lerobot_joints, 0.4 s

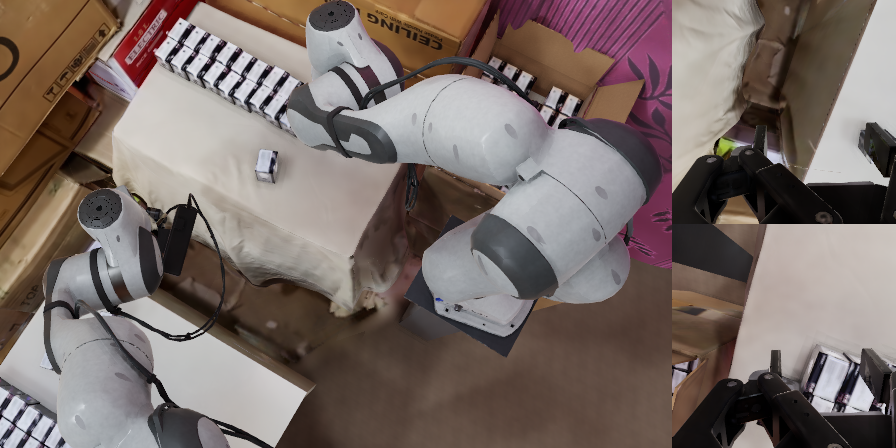R joints -30 -17 14 -156 11 126 48, 321 -389 159, -18 15 -97, 94 31 -12, 60. L joints -14 39 -18 -104 19 138 -60, 549 -23 34, -2 4 -100, -32 95 4, 73. Camera 124 -16 1362, 11 -18 -98, -86 -51 0
{"right_j1.pos": -30.5, "right_j2.pos": -16.8, "right_j3.pos": 13.8, "right_j4.pos": -155.7, "right_j5.pos": 11.2, "right_j6.pos": 126.3, "right_j7.pos": 47.5, "right_grip.pos": 68, "left_j1.pos": -13.6, "left_j2.pos": 38.7, "left_j3.pos": -18.5, "left_j4.pos": -104.1, "left_j5.pos": 18.6, "left_j6.pos": 138.0, "left_j7.pos": -60.5, "left_grip.pos": 83}

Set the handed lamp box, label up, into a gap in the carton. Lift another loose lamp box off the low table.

{"right_j1.pos": -27.6, "right_j2.pos": -9.3, "right_j3.pos": 17.4, "right_j4.pos": -150.8, "right_j5.pos": 13.7, "right_j6.pos": 131.8, "right_j7.pos": 50.9, "right_grip.pos": 68, "left_j1.pos": -9.5, "left_j2.pos": 41.2, "left_j3.pos": -17.0, "left_j4.pos": -105.6, "left_j5.pos": 18.5, "left_j6.pos": 142.6, "left_j7.pos": -54.8, "left_grip.pos": 82}
